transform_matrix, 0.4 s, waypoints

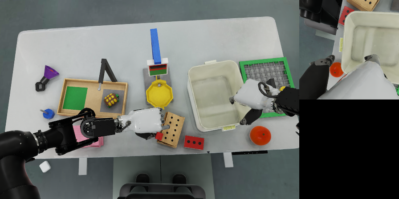R 341 -262 132, -18 9 -98, 95 28 -15, 60, tips 42 84 228, 50 164 224, 11 109 168, -6 123 161, -22 138 155. L 306 -3 19, -3 -50 -87, 49 -76 42, 46, tips -42 89 230, -51 154 229, -16 105 170, 1 120 164, 17 134 159. Camera 160 -10 869, 29 5 -96, 1 -100 -5
right matrix: -0.262 0.947 -0.184 0.341 0.956 0.281 0.089 -0.262 0.136 -0.153 -0.979 0.132; gripper: 0.060; thumb: 0.042 0.084 0.228; index: 0.050 0.164 0.224; middle: 0.011 0.109 0.168; ring: -0.006 0.123 0.161; little: -0.022 0.138 0.155
left matrix: 0.869 0.494 -0.034 0.306 0.414 -0.762 -0.498 -0.003 -0.272 0.419 -0.867 0.019; gripper: 0.046; thumb: -0.042 0.089 0.230; index: -0.051 0.154 0.229; middle: -0.016 0.105 0.170; ring: 0.001 0.120 0.164; little: 0.017 0.134 0.159

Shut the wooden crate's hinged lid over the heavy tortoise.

right matrix: -0.261 0.948 -0.184 0.341 0.956 0.281 0.089 -0.262 0.136 -0.153 -0.979 0.132; thumb: 0.041 0.083 0.228
left matrix: 0.862 0.505 -0.038 0.310 0.420 -0.755 -0.504 0.012 -0.283 0.419 -0.863 0.017; gripper: 0.045
